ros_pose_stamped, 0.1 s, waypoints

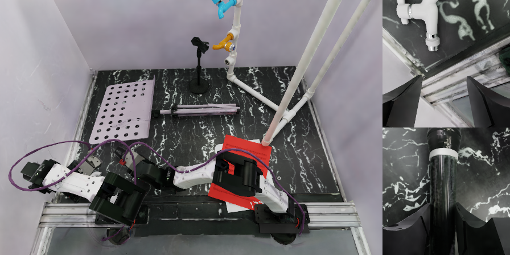R 186 251 36, 58 67 -46, 81 -55 21, 31. L 80 460 93, 33 -1 -94, -61 -77 -20, 58. Camera -177 19 949, 52 2 -86, 0 -100 -2
right_pose: {position: {x: 0.1858, y: 0.2511, z: 0.0356}, orientation: {x: -0.729, y: -0.446, z: -0.494, w: 0.160}}
right_gripper: {position: 0.0307}
left_pose: {position: {x: 0.0799, y: 0.4599, z: 0.0933}, orientation: {x: -0.926, y: 0.337, z: -0.161, w: 0.051}}
left_gripper: {position: 0.0580}

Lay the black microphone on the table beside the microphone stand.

right_pose: {position: {x: 0.1658, y: 0.2211, z: 0.0956}, orientation: {x: -0.712, y: -0.419, z: -0.534, w: 0.176}}
right_gripper: {position: 0.0000}
left_pose: {position: {x: 0.0795, y: 0.4603, z: 0.0924}, orientation: {x: -0.929, y: 0.333, z: -0.156, w: 0.046}}
left_gripper: {position: 0.0586}
